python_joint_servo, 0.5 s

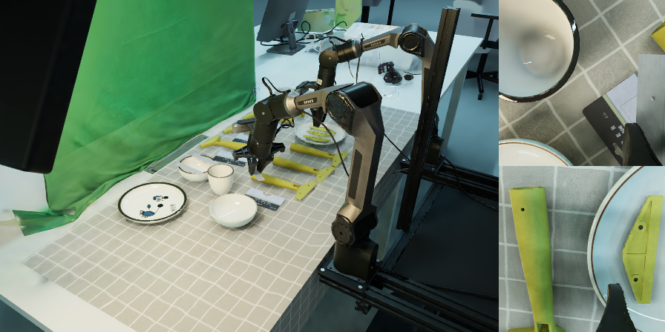R joints 12 102 -72 1 56 3, 336 -208 85, 4 8 -100, 13 -99 -8, 44. L joints -15 90 -59 -4 44 22, 334 193 95, 28 -15 -95, -55 -83 -4, 18. Camera -250 1087 746, 48 -71 -52, -83 -56 0
right.servo_j([0.204, 1.783, -1.252, 0.014, 0.976, 0.051])
right.gripper.move(0.044)
left.servo_j([-0.258, 1.572, -1.031, -0.073, 0.768, 0.387])
left.gripper.move(0.018)

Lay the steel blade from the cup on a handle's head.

left.servo_j([-0.344, 1.452, -0.817, -0.223, 0.685, 0.838])
left.gripper.move(0.004)
